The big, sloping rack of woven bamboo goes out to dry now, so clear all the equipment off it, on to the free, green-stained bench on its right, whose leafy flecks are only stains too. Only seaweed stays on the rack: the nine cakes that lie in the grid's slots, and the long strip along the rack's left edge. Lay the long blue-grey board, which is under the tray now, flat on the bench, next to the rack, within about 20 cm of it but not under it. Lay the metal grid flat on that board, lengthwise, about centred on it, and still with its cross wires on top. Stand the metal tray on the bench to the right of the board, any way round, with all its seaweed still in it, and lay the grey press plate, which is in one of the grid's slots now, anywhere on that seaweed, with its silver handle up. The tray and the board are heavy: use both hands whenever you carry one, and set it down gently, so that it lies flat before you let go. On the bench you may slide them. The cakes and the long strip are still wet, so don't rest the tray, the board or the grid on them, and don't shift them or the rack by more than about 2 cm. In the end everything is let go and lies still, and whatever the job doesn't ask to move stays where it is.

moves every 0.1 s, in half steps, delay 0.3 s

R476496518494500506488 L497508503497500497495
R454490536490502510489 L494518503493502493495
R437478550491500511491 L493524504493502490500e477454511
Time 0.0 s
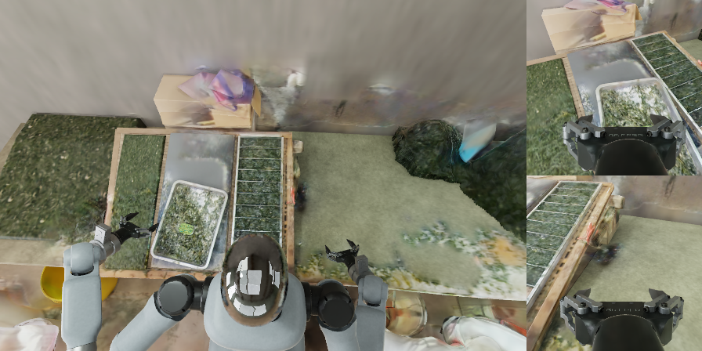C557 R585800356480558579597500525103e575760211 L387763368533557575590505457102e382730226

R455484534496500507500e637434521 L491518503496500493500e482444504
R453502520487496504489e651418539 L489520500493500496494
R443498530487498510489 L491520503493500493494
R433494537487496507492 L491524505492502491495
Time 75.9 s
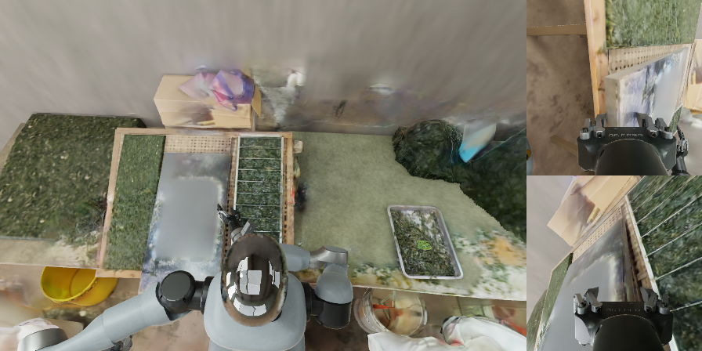C557 R456801400458533585572569509075e577782325 L388824312530544585502411546054e365703246

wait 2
R490510521
R481518538
R486516538
R489512532
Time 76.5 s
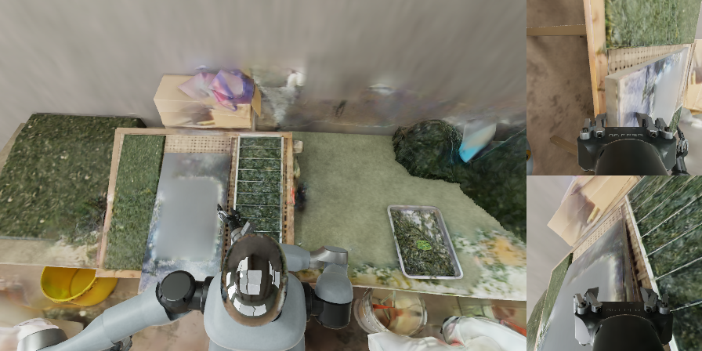C557 R456801401458533585572569509075e577782325 L387824312530544585502411546054e365702246

R488510528
R490508527
R491508522
R493506518
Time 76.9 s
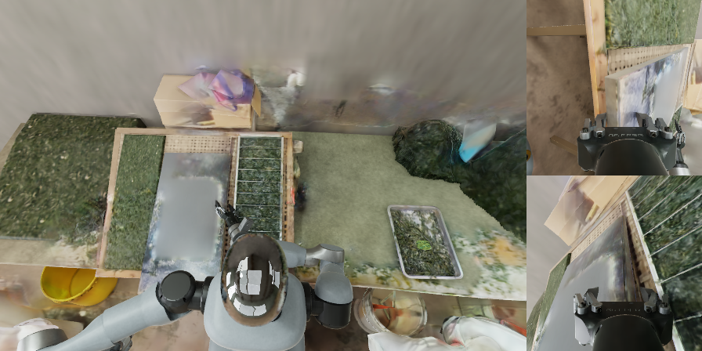C557 R453804407458533585572569509075e573782327 L387824312530544585502411546054e365702246

R494506514
R495504513
R495504513
R495502513
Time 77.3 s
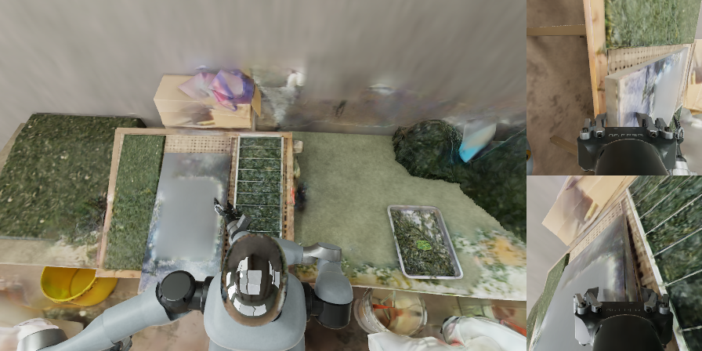C557 R451806411458533585572569509075e571782328 L387824312530544585502411546054e365702246

R495502513
R497502508
R498502504
hold
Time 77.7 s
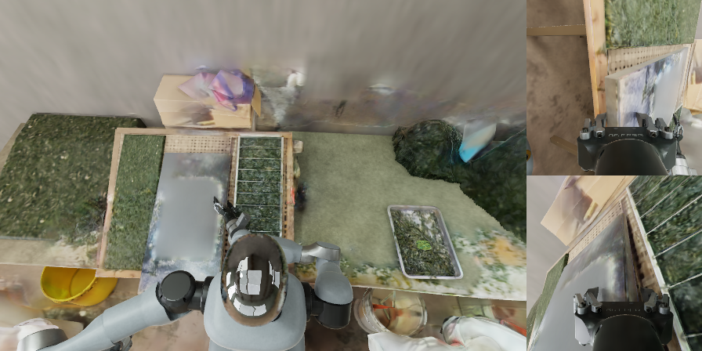C557 R450806413458533585572569509075e569782329 L387824312530544585502411546054e365702246

R500498500500500500460
R500498500500500500460
R501500501500500500460
R503504503499500499460
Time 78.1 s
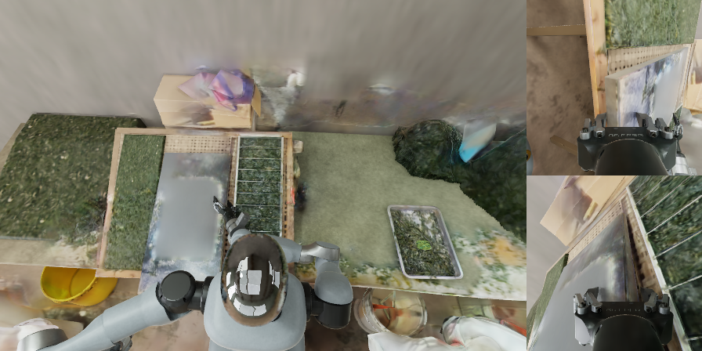C557 R449807414458533585572569509071e569782329 L387824312530544585502411546054e365702246

R501504501499500499460
R501504501499500499460
R503504500
R503504500
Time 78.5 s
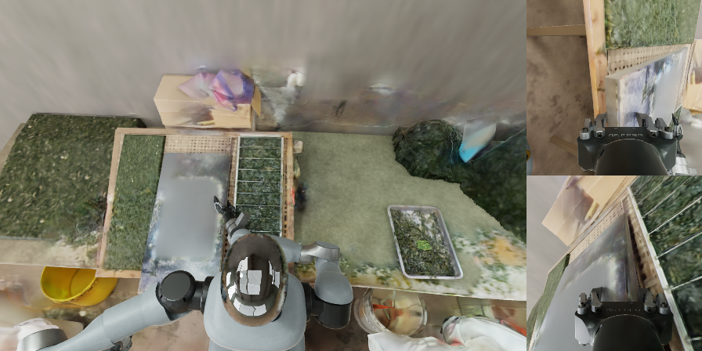C557 R449806413458532585571569509062e569782329 L387823312530544585502411546054e365703246

R503504500
R503504500
R501504501
hold
R503504500
R503504500
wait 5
R503502500501500501490 L499512499500502497490
L500524497503502497490
R503502497506500503490 L497540503506500497490e513558468
R503500497510500504490 L496552507507500496490e521576461
R499498496513498507490 L493558513509500495490
R494494494513498507460 L491560514509500495490
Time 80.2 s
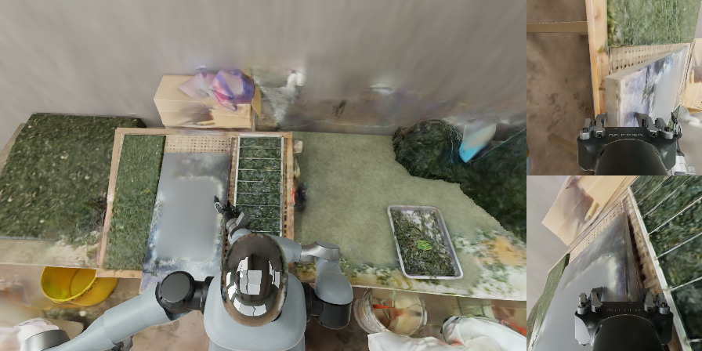C557 R450807414458532585571569510062e569782329 L388826312531542585500410544053e365707245

R493490493513498507460 L491552514507498496490
R493488493511496506460e499516473 L491544514507498496490
R490488493508496506460e499518473 L491534511e523554486
R490490493506496506460 L491526508504498499490e519540488
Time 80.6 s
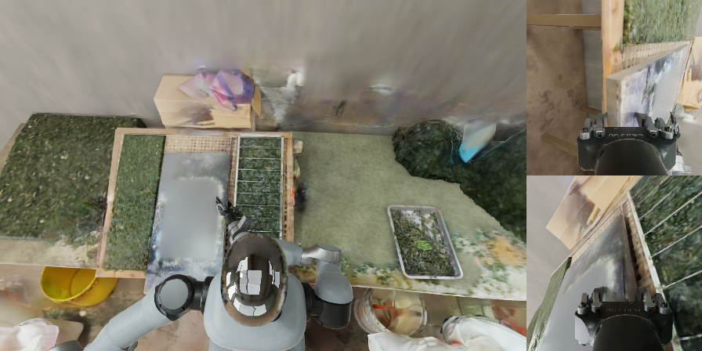C557 R451808414458525587570570513056e570783326 L389836314534535587497408538053e369723239

R490490493504496504460 L490520507
R490490493506498503460 L494518506501500499490
R490488493506498503490e495510486 L494512503500500500534
R492490494e496508487 L494506503500500500534
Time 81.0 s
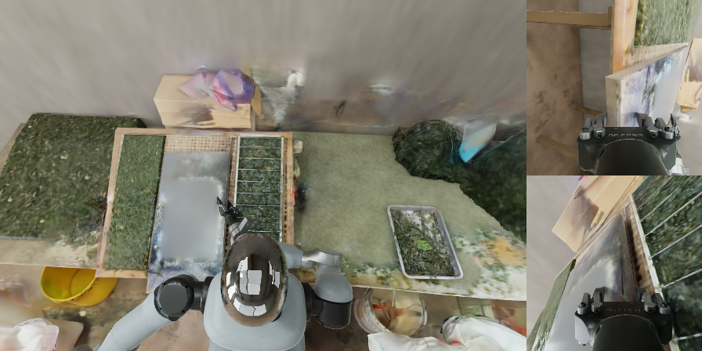C557 R451808414456521587568571517052e570785323 L389842316535531589495406534053e373733237

R492490494 L496504501500498500530
R493488498 L494508494499498501512
R494490500 L495508491
R494490500 L495508491
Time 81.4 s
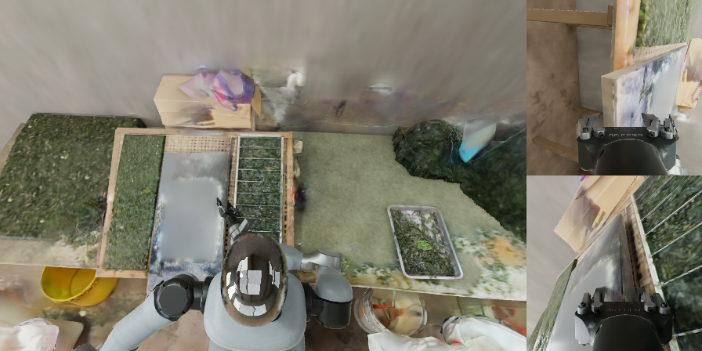C557 R451808413456520587568571518051e570786321 L389843318535528589494406533079e374736238

R496492498 L496508493
R497494500 L499506496
L492498480497502500500
L484490466
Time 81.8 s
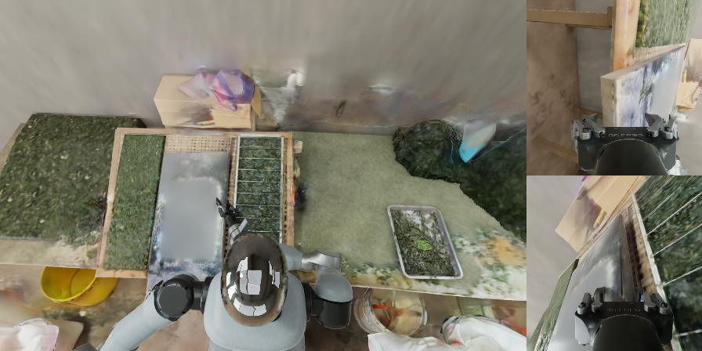C557 R450808413455519587568571519050e570786321 L388843318535528589494406532086e374736238

L474494464497516508500
L469500474495528515500e480486525
L462500492495534518500e472488538
Re497508486 L462502498495534515500
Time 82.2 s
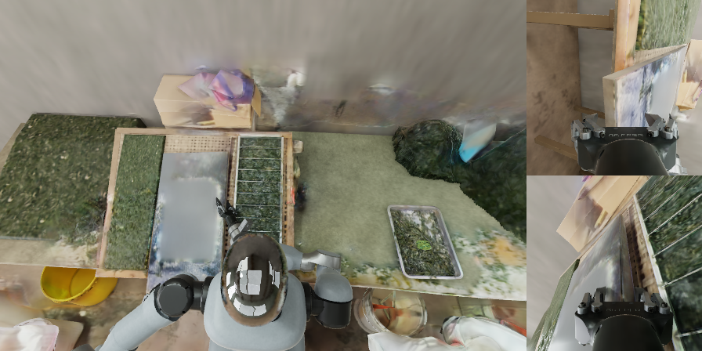C557 R450807413455519587567571519050e570786321 L387842313537530588495406534086e373735238

Re497508486 L463502502495536515500
L463504502495536518500
L466506499495534518500
L468506498497534517500
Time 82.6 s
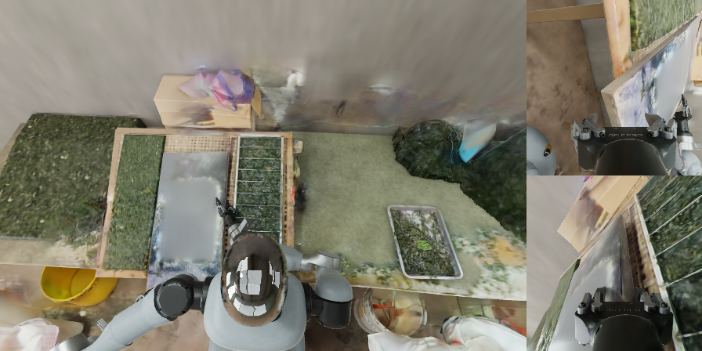C557 R450807413455519587567571520049e570787320 L381843310553537576514408536086e368732246

L466504499495534515495
L463504502495536518495
L469502502497536517500
L473500504498536516500
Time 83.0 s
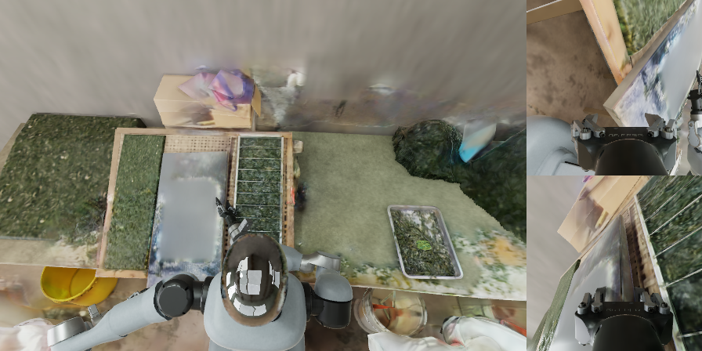C557 R450807413455518587567571520049e570787320 L375844310565546560533411533085e362730256

L487500507500536514500
L498498513503536511500
L510496513505538509500
L512496513504538507500
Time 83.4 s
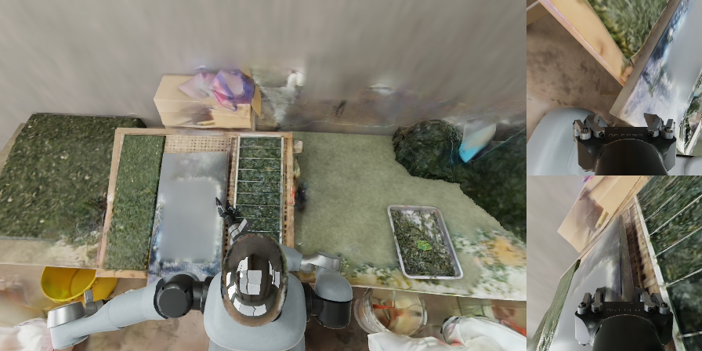C557 R450807413455518587567571520049e570787320 L370845309572556541551417523082e359729267

L511494514504538507506
L511494517505538509506
Re499506490 L511494514505538509507
Re499506490 L514494514505538509500
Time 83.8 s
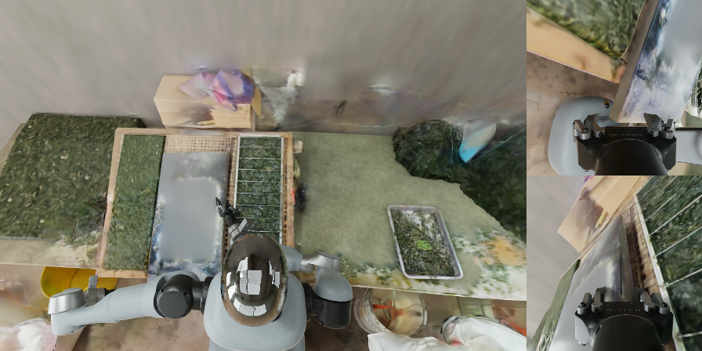C557 R450807413455518587567571520049e569787320 L371845310577560521560421506082e357727275

L514496514504538507500
L514496514504538507500
L518502513504528502500
L523506506501520499500
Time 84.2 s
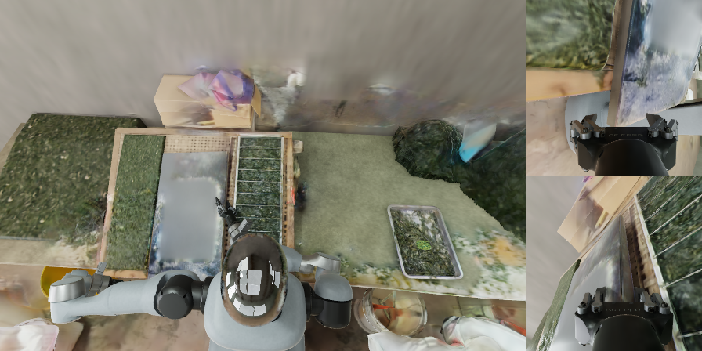C557 R450807413455518587567571520049e569788319 L373844312576565502565425487089e356724281

L524510502499512496500
L517508500500510497500
L511506503
L507506499499502499500
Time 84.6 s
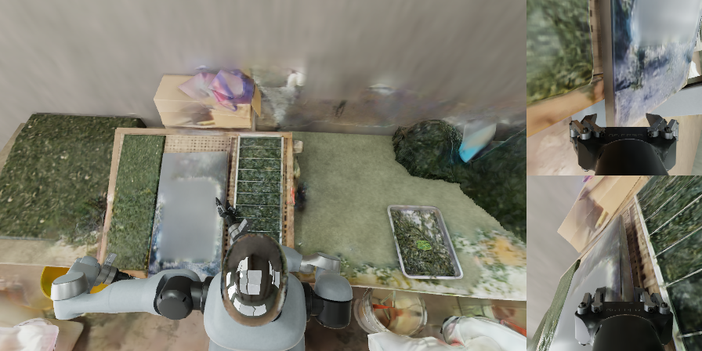C557 R450807413455518587567571520049e569788319 L376845313574566489562426474089e356725284

L510506499
L510506499497500497500e501510510
L509508497e501508513
L510510496499502496500
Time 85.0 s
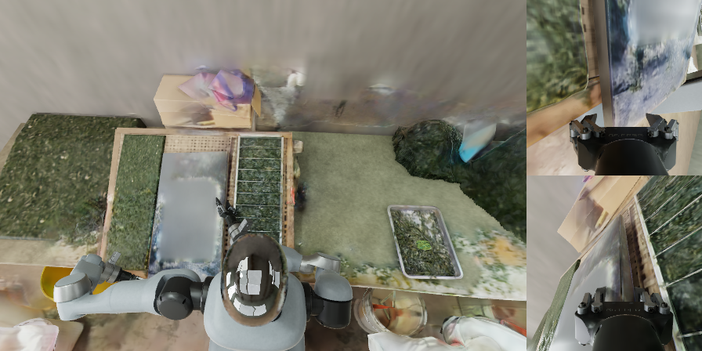C557 R450807413455518587567572520049e569788319 L379846313575565486560425472089e357728284

L511510497
L511512500
L510514499500498500460
L510514499501498501460
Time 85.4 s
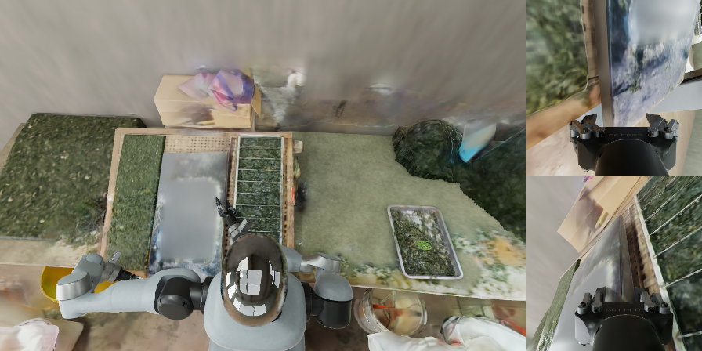C557 R450807413455518587567572520049e569788318 L379846313576563484558424472089e357730285

L507510499501500501460
L500500500500500500460
L501500501500500500460
L500502500500500500460
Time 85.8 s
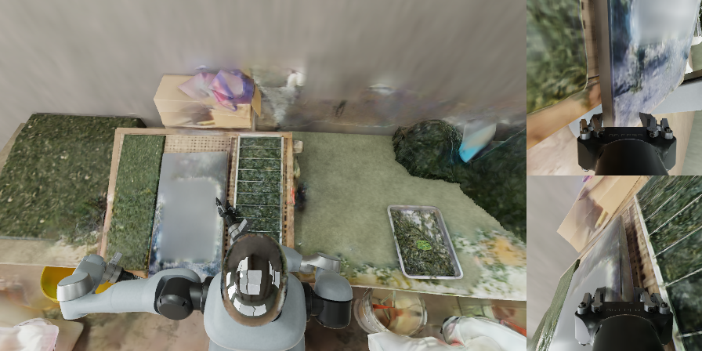C557 R450807413455519587567571519049e569788318 L380847313576563485558423473067e357731285

hold
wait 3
L500500500501500501521
L500500500501500501522
L500500500500502500519
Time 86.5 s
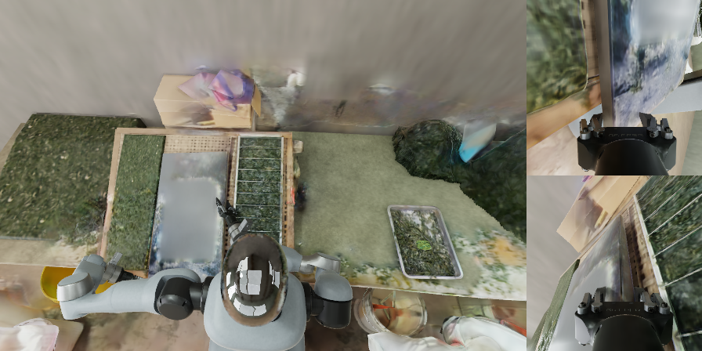C557 R450807413455519587567571519049e569788318 L380847313576563485558423473066e357731285

L501498501500500500507
L498500504
L498498504
L498496504
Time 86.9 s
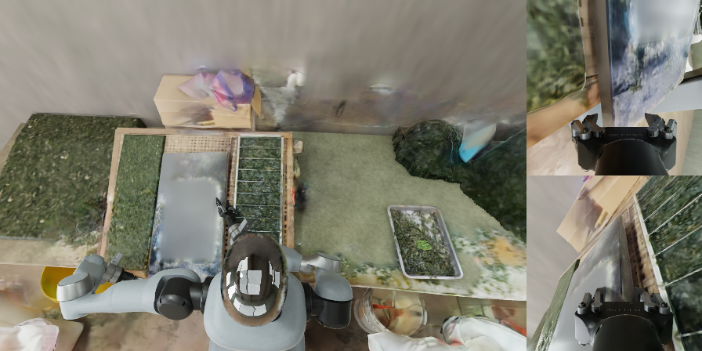C557 R450807413455519587567571519049e569788318 L381847312576563485558423473085e357730284

L498498504
hold
L504498502
L507498502
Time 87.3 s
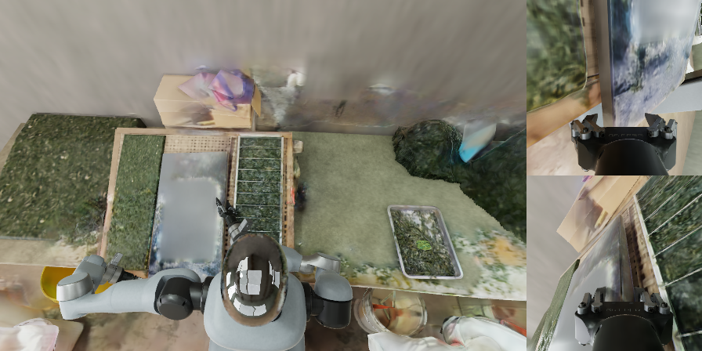C557 R450807413455519587567571519049e569788318 L380847312576563485559424473086e357730284

L508498500
L510498502
L511498500
L508498500
L508498500
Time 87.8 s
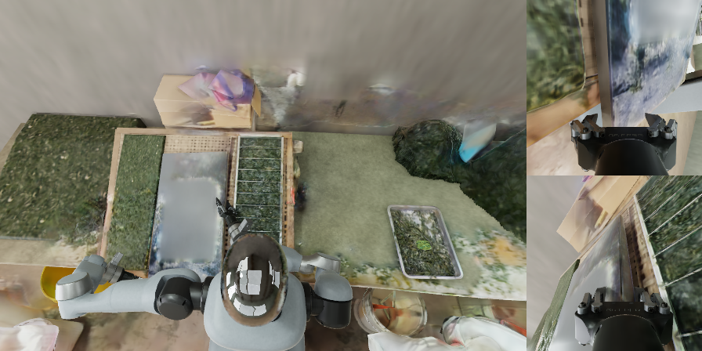C557 R450807413455519587567571519049e569788318 L381847312575564485559424473086e357729285

L506500500500500497460
L504500502500500497460
L503502500500500500460e500498508
L504500499500500500460e500494508
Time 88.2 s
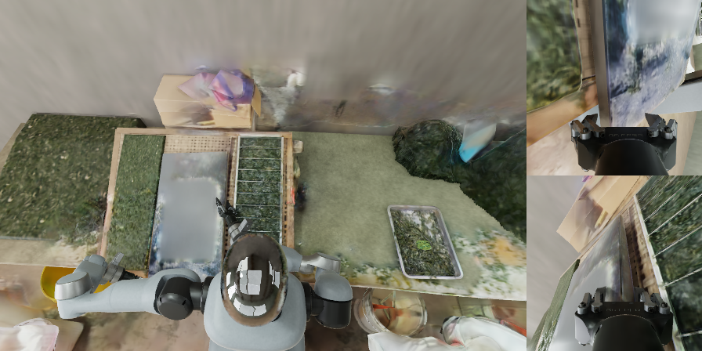C557 R450807413455519587567571519049e569788318 L382847313576564485559424473082e357728285

L501498499500502500460
L500500500500502500460
hold
hold
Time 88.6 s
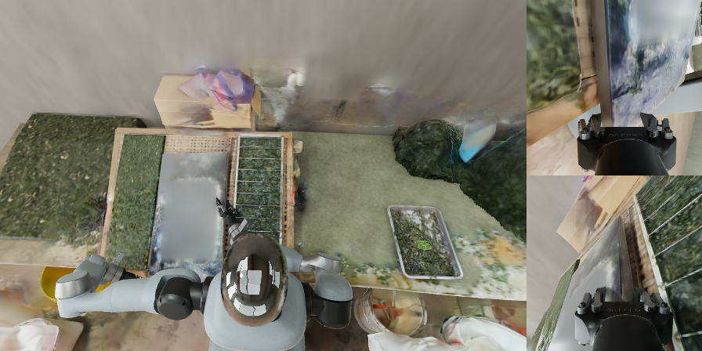C557 R450807413455519587567571519049e569788318 L382847312576564485559424473070e357728285

hold
hold
L501500501501500499520
L501500501501500499520
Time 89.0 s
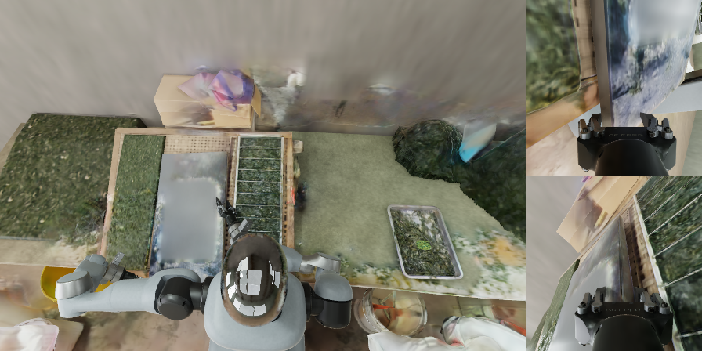C557 R450807413455519587567571519049e569788318 L382847312576564484559424473070e357728285

L500498500500498500517
L494504500500498503507
L494504500
L496502501
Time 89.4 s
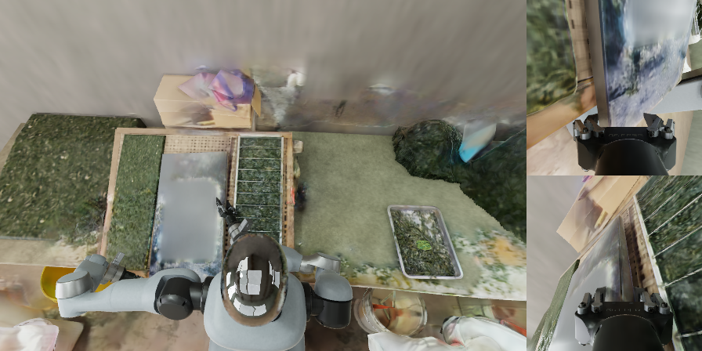C557 R450807413455519587567571519049e569788318 L383846312577562485557423472083e357728285

L496502501
L496502501
L496502501
hold
L501502501
L507502502
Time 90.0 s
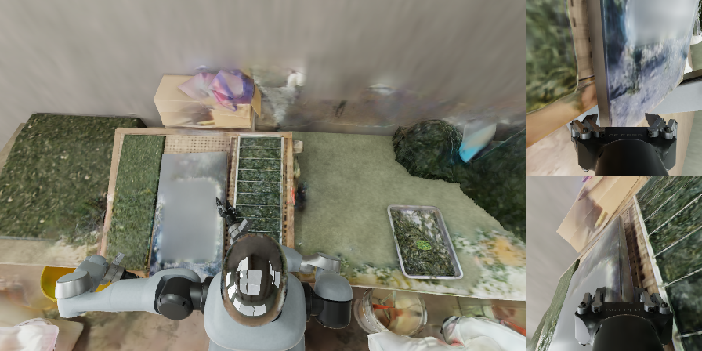C557 R450807413455519587567571519049e569788318 L383847312576563485558423472086e357728285

L507502502
L510502502
L513502502
L511500503500500497460
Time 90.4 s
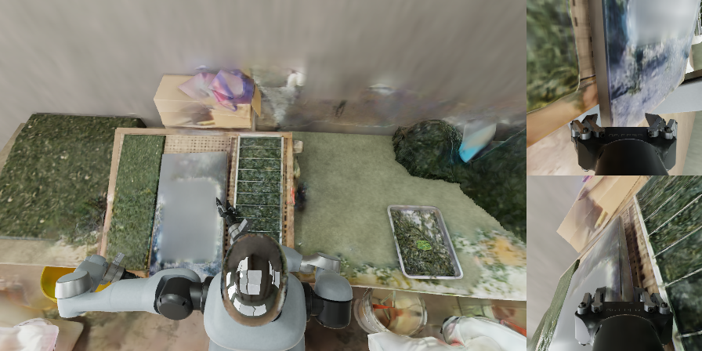C557 R450807413455519587567571519049e569788318 L383847312576564485559424472086e357728285

L511498503500500497460
L510498502500500497460e500498506
L508500500500500500460
L506500500500500500460
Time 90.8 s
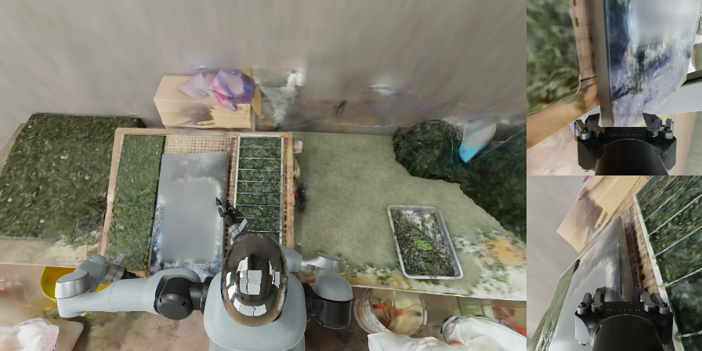C557 R450807413455519587567571519049e569788318 L383848312575564485559424473075e357728286

L507500502501500499460
L507500502
L506500500
L506498500
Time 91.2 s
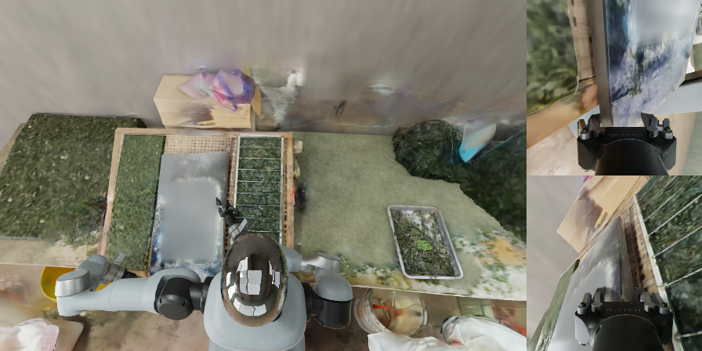C557 R450807413455519587567571519049e569788318 L383848312575564485559424473072e357727286

L506500500
L506500500
L506500500
L504498502
L504498502
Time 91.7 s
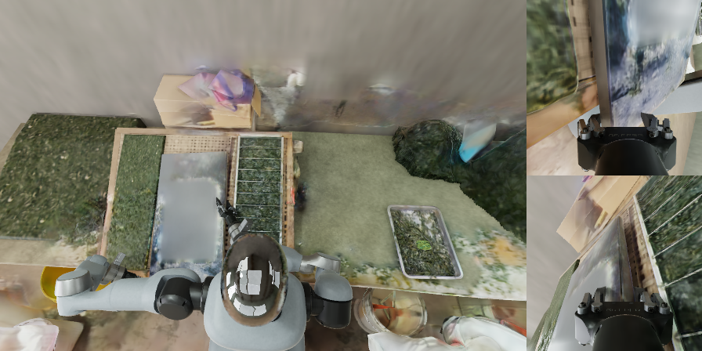C557 R450807413455519587567571519049e569788318 L383848312575564485559424473072e357726287

L506500500
L506500500
L504498502
L504498502
L506500500
R499496496 L506490500
R499490493500500503490 L506482500
R497482491 L503472497500500503490
R497478491500498506490 L503466494
R496472490500496506490 L504458493500500503490
R496468490500496506490 L504452490500498503490
R496452501500496506490 L504436502498498504490
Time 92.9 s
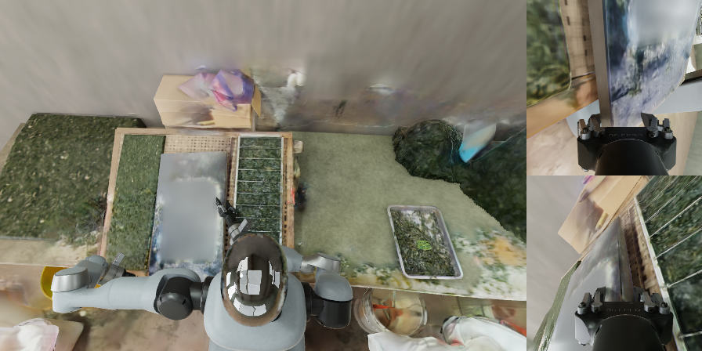C557 R450805412455518587566572519049e570788318 L383844311574565485560425473072e356720289

R495444515500498506490 L504426513498498504490
R496436545 L506428547
R496438565 L506436569
R496458548 L507462554
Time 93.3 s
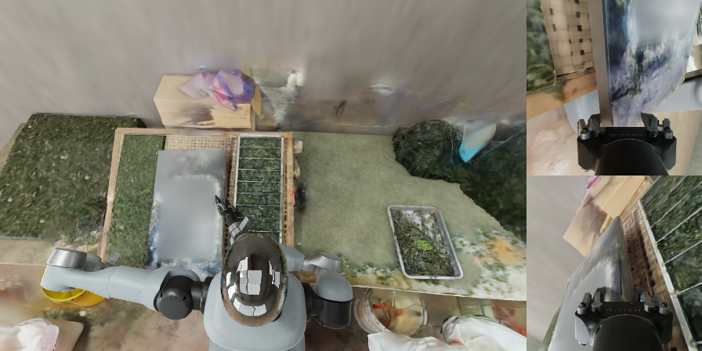C557 R450798412453517587563575519049e571787319 L383834311572568486563427474072e357704301

R498480518 L505484528
R496500498 L504496502
R494502497 L504496502
R494502497 L503496503
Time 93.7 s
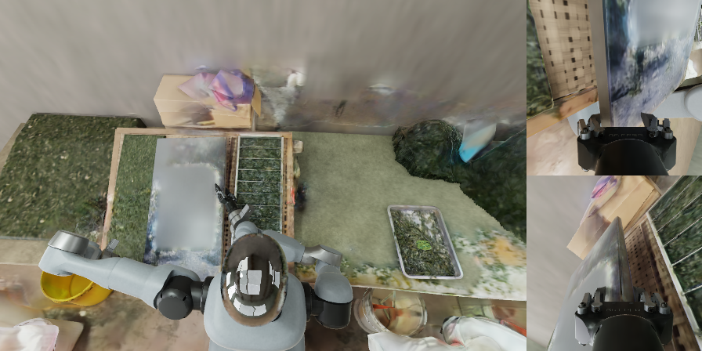C557 R450788422453516587562576520049e570784325 L383825320571569486564428474072e360694308

R496502498 L503496503
R496502498 L503496503
R496500498 L503496503
R496500498 L503496503
R496500498e497506491 L503496503
R496500498 L503496503
R496500498 L504496504
R496500498 L504498504
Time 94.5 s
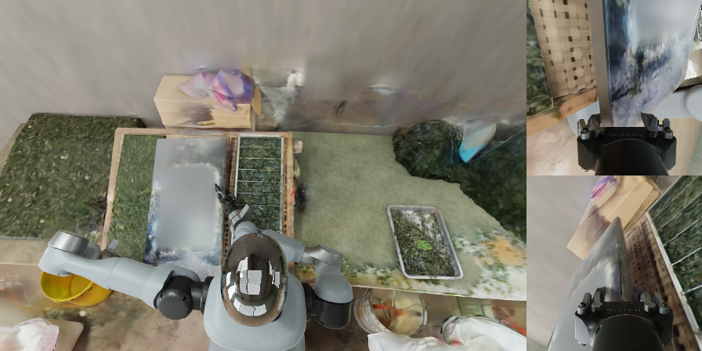C557 R450788422453516587562576519049e570784325 L383825320571569486564428474072e360694308

R496498498 L504498504
R514490520501498501490 L518486527500502497490
R533480543 L533474549500502494490
R536480546 L536472555504502493490
R543482542501500501460 L541474549504502493490
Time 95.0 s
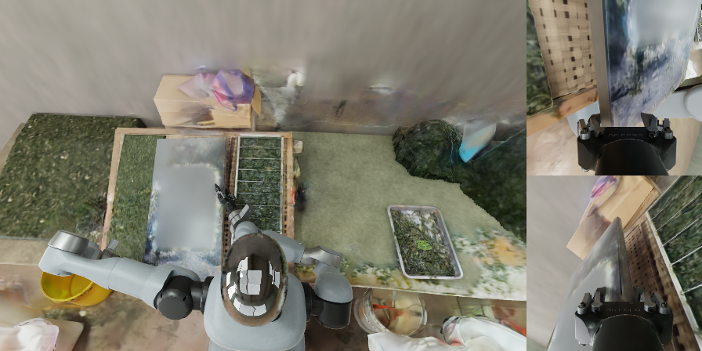C557 R450789422453516587562576519049e570785324 L383825320571569486564428475072e360694308

R550484538501500501460 L550474543500504494490
R564480544501500501460 L561470549502504493490
R540480531 L542478538503504494490
R542480521 L546484525502502496490
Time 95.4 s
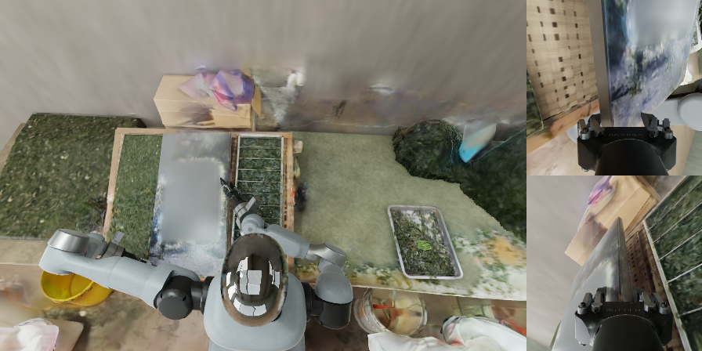C557 R457786430452516586561577519046e574782326 L389821328573566485562426474071e360693309

R553482521 L559484524500502494490
R572482528503502500490 L574478531502502493490
R552484522 L552482528e507488513
R549486514 L552484517e507488513
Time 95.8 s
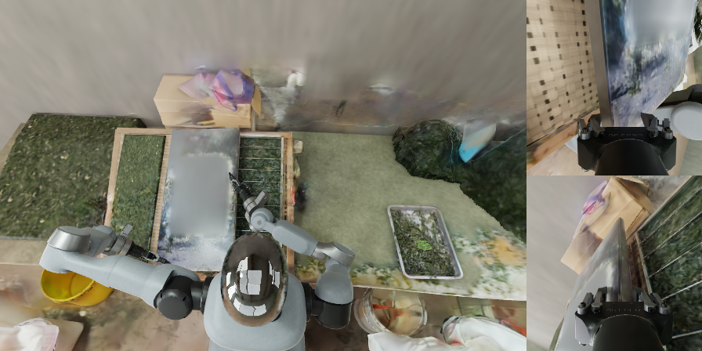C557 R467784435452516586560577519044e581780326 L398818334574565484560425473071e361692310

R559486510 L562488513500504497490
R576486516 L579484519
R555490511e529498475 L556486515
R552492505501500501490e527502471 L556488507
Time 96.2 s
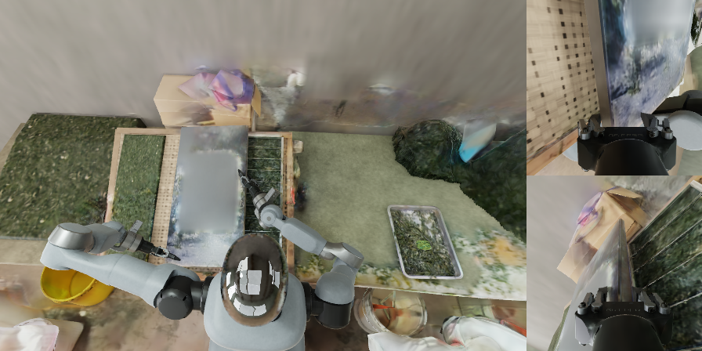C557 R478782439453516587560577519043e588778324 L409816338575564484559424473071e362690311

R562494501 L565492504
R579492507 L580486509
R555492505 L558486508e510490519
R554494501 L556488504e511490523
